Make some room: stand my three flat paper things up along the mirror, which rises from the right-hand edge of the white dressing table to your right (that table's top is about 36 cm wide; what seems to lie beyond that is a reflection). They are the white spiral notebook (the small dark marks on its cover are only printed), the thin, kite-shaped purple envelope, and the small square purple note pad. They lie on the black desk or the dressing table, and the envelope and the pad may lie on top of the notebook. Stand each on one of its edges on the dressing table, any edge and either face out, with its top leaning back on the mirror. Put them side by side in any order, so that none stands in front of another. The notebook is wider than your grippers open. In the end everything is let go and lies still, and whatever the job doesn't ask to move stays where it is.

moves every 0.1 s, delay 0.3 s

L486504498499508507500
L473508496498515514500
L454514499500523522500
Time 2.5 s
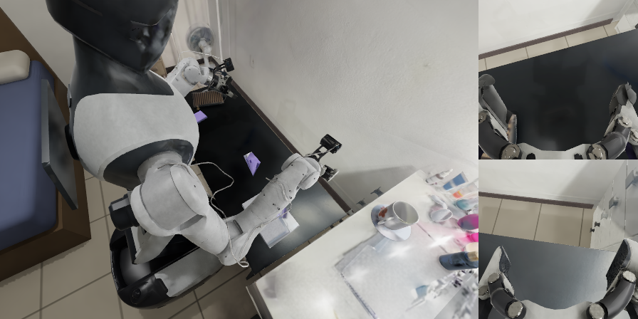C555 R592666361565557551562500422120e495658282 L497660475580556520524501403120e391654415

L443520496501530528500e457450562
L436527500506531530476e454439559
L434535498509532531476
L437539495511531529485
L440540495513530527500e480458521
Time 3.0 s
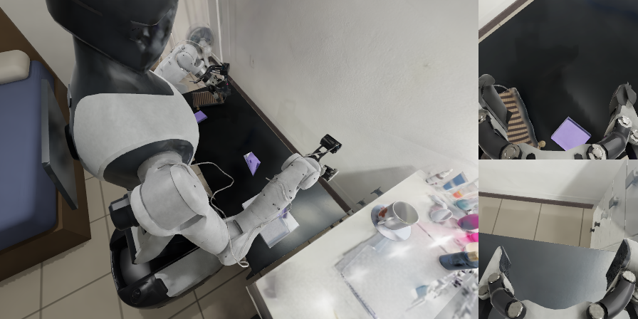C555 R592666361565557551562500422120e495658282 L481665470563577493489500401120e382644431

L443543493515529524500e479445522
L445544492516528521500
L462542491509518514500
L482538491502508507500e503496504
L495521496500502502500e504500503
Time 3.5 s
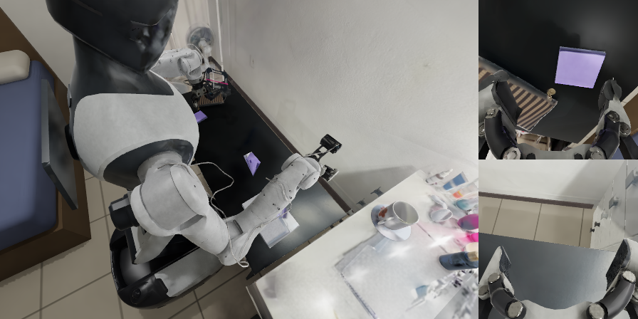C555 R592666361565557551562500422120e495658282 L448686470510599496434504425097e368617447

L498506499
hold
hold
hold
L498502501
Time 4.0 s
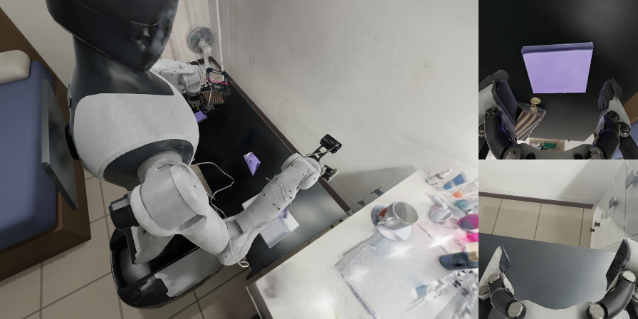C555 R592666361565557551562500422120e495658282 L441698467500600500425500434097e367611450

L496505501500498500500
L496506500e502486507
L496505500e504480510
L493505501500499502500
L494506499
L496506499e504486507
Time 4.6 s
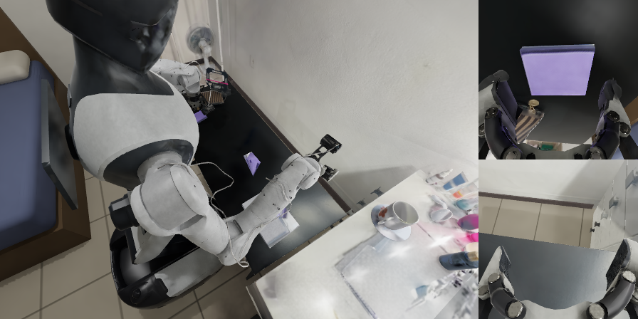C555 R592666361565557551562500422120e495658282 L440699467501600500426501432097e367609451

L498507500500499499500e506483509
L496506502
L497506500
L499507499e505497504
L500506499e506494505
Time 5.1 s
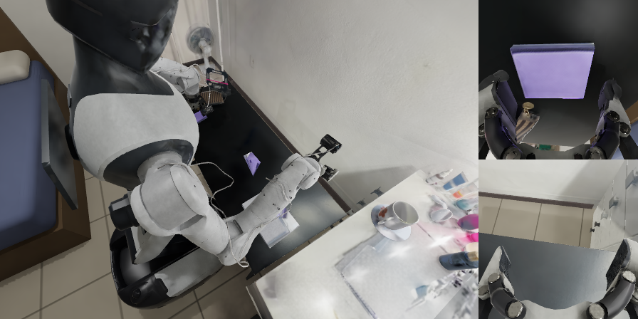C555 R592666361565557551562500422120e495658282 L438702467500600500428501431097e369603454

L499504501
L500504501
L500505499
L500500500
L500500500500500500500
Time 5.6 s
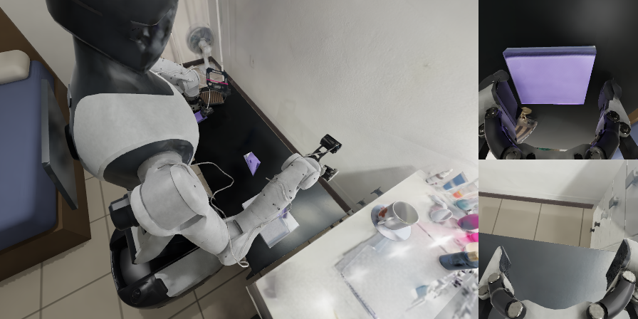C555 R592666361565557551562500422120e495658282 L438704468500600501427501431097e370602455

L500499500
hold
hold
hold
L500498499500500500494
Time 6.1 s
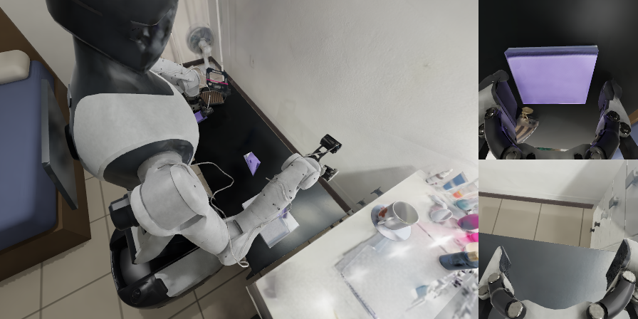C555 R592666361565557551562500422120e495658282 L438704468500600501427501431097e370602455

L500495499500500500494
L500496499500500500487
L500498499500500500487e503493503
L500500499499500500487e502495502
L499500499499500500487
L499501499500500500487
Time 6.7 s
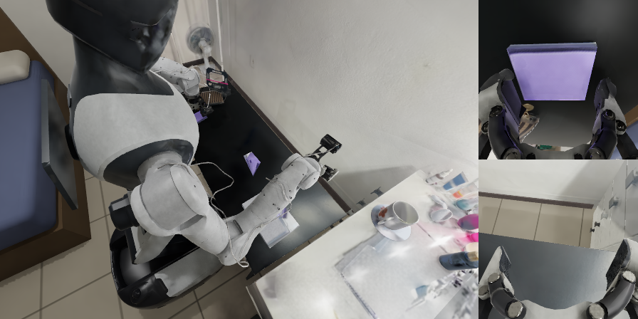C555 R592666361565557551562500422120e495658282 L438703468500600501427501431088e370600455

L499501500500500500487
L500500499500500500494
L500500499500500500494
L500498499500500500494
L500495499500500500504
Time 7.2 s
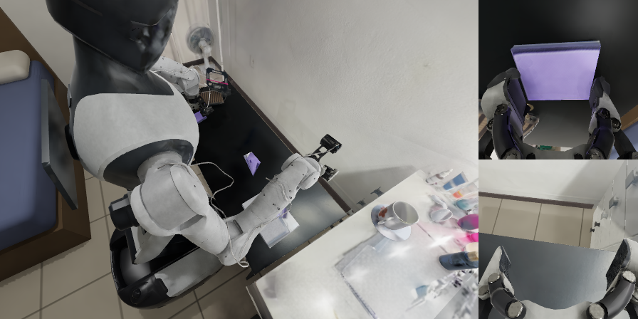C555 R592666361565557551562500422120e495658282 L438703468501600501427501431076e371598456

L503481496
L506469492
L516473474
L522483456501503502500e484558487
L537491438497501497500
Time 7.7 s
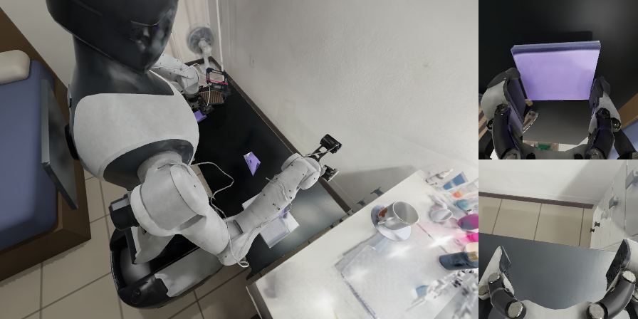C555 R592666361565557551562500422120e495658282 L439698466501600500428501430076e372595457

L544493438499502496500
L541497437499501497500
L540497436498502498500e544534504
L539497437e560506520
L537497441
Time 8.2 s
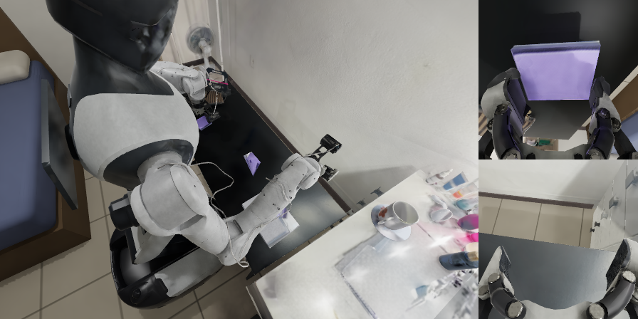C555 R592666361565557551562500422120e495658282 L451692443498600502427500431076e377613454

L537497440501503499500
L536497441501503499500
L536498444
L535498443e580494484
L535498443
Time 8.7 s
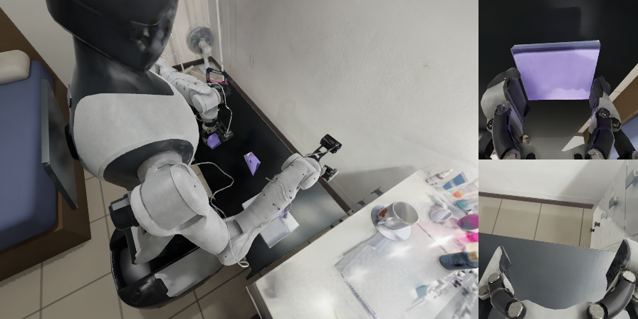C555 R592666361565557551562500422120e495658282 L469692410499600499427499432076e407621457

L535499443
L530507450e555499464
L526513458501502500500e543499466
L517520476
L509524487
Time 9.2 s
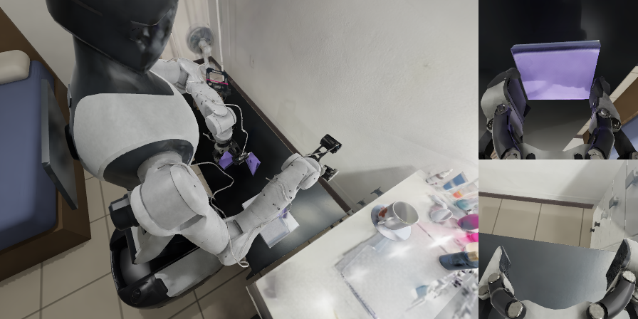C555 R592666361565557551562500422120e495658282 L486692380500600500426500433076e443621447

L502520496e509495494
L500512498e510488499
L503504503
L502501503
hold
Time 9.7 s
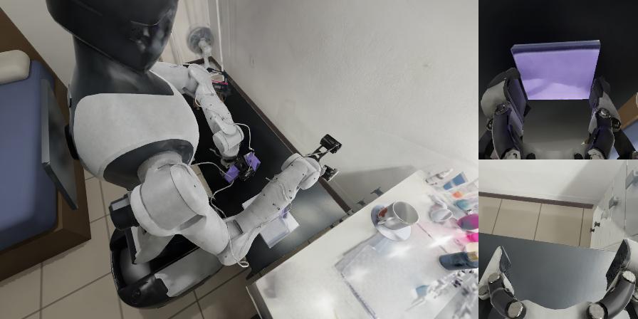C555 R592666361565557551562500422120e495658282 L491701370499600500425499434076e454622437

hold
R487505499492499509495 L501500500500499500520
R474510497485498517495 L501500500500499500520
R465507499480497522490 L501500500500500500514e507486501
R459510498476497527492 Le510482501
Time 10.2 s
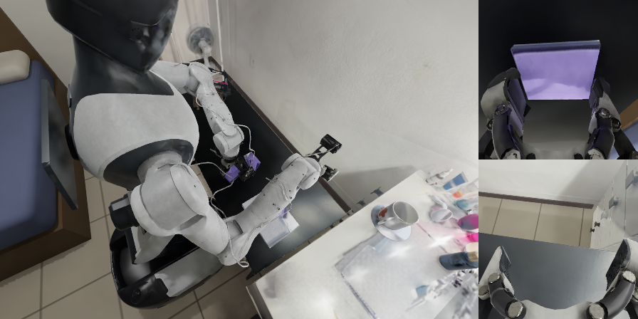C555 R591667361562560550562500422119e497657282 L492702371500600501425500434078e456620437

R459510500475497528488e605391453 L501484505
R459520478466498530492e597371474 L498468503
R456525467461500535489e575370511 L499461520496497495500
R456524461457502537493e555373543 L499463540494494492500e469460547
R455520461457504535490e535388563 L496470559493491490500e446460556
